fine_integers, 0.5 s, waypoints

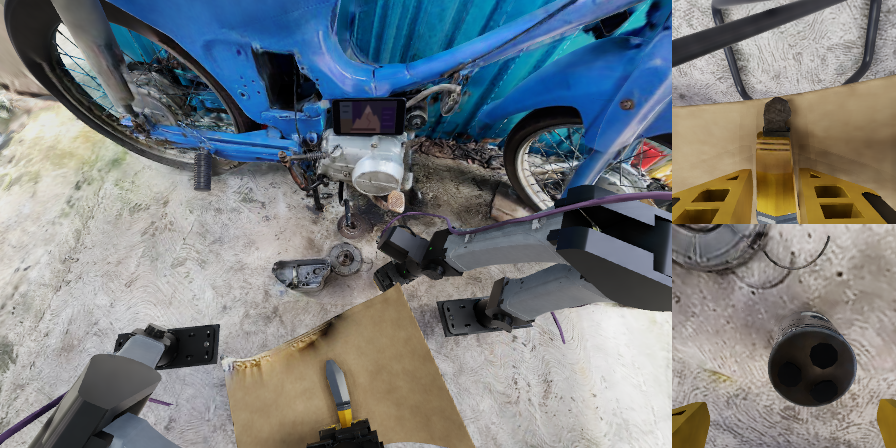R 133 -181 103, 13 11 -99, 43 -90 -5, 80. L -157 -2 283, 19 -10 -98, -10 99 -12, 19. Camera -31 29 810, 41 -9 -91, -10 -99 5
13252,-18137,10266,-29769,-6761,-2255,8040,-15736,-181,28302,-1655,29441,-1653,1900

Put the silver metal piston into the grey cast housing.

14098,-19411,9403,-29916,-7499,-2892,8172,-15760,-402,27902,-1874,29423,-1687,0
